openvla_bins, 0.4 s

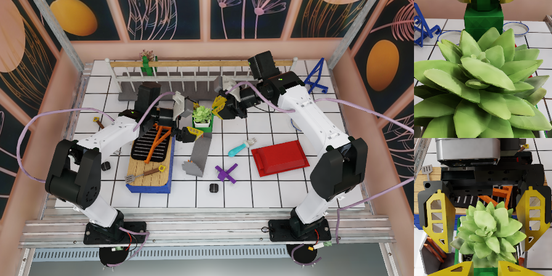R 28 -88 823, -86 27 43, -1 -87 50, 16. L -25 -52 882, 96 12 26, 3 87 -49, 73. Camera 945, 0 -48 -88

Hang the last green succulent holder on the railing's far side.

128 128 128 128 128 128 1 128 128 127 128 128 128 204
